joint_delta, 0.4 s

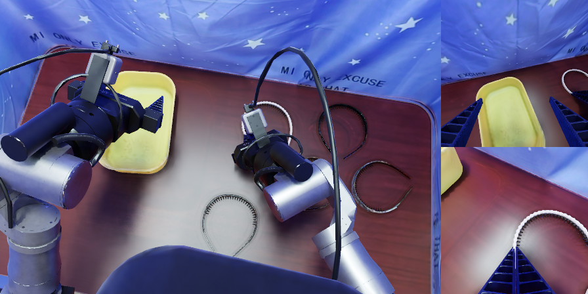R joints -29 -17 36 -82 -22 43 -86, 466 -4 11, 57 44 -69, 61 -79 0, 3. L joints -7 9 6 -138 15 84 93, 434 218 224, 80 -13 -59, -17 -98 -2, 103. Camera 141 -9 878, 31 7 -95, 21 -98 0

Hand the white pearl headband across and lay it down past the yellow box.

R515500496361543622550497
